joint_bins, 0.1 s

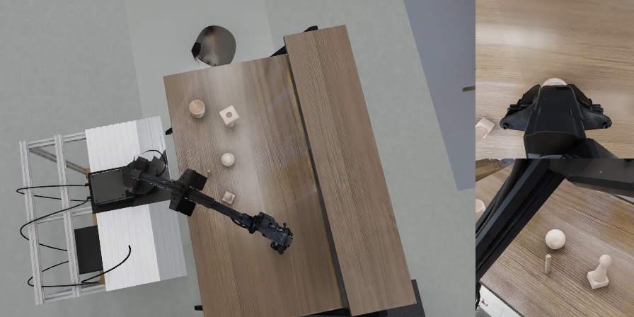R joints -36 38 -23 3 75 -42, 346 -250 55, 1 1 -100, 5 -100 0, 39. Camera 249 -237 1323, 3 18 -98, 98 -22 -1

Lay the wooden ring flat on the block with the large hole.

128 128 127 128 128 128 0
